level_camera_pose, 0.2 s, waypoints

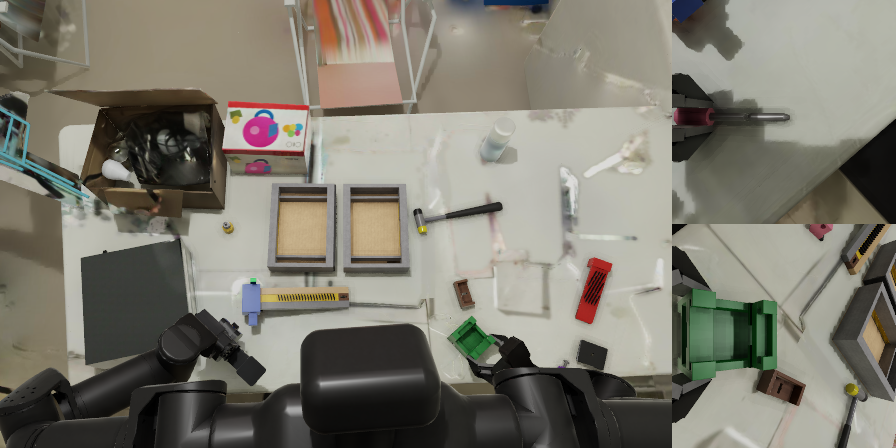R 317 1263 133, -46 71 53, 75 0 66, 66. L -276 1287 152, -4 100 4, -66 0 -75, 15. Camera 1308, -1 94 33, 100 1 0
R579816283454571553575500566066 L431822288496600504434500425015

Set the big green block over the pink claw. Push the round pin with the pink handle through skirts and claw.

R580804284453570554575499566025 L431810288495600504434500425000
